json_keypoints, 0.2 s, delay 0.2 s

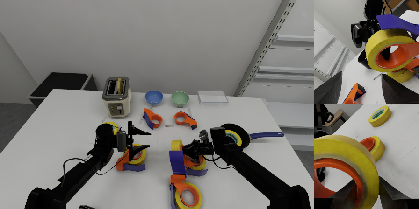R 291 -78 128, 10 94 -32, 75 -29 -60, 27. L 283 83 216, 12 -99 -3, -71 -7 -70, 49. Camera -65 38 802, 70 2 -72, 4 -100 2
{"right": {"points": [278.9, -191.3, 166.9, 273.7, -71.6, 142.4, 308.7, -85.0, 114.4]}, "left": {"points": [268.6, 202.0, 218.9, 258.6, 80.6, 191.4, 307.4, 85.2, 240.1]}}

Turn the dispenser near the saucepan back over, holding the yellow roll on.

{"right": {"points": [286.7, -160.8, 167.5, 285.0, -40.7, 157.8, 300.8, -43.2, 145.7]}, "left": {"points": [283.9, 197.6, 221.3, 269.2, 77.1, 192.5, 310.4, 78.5, 247.3]}}
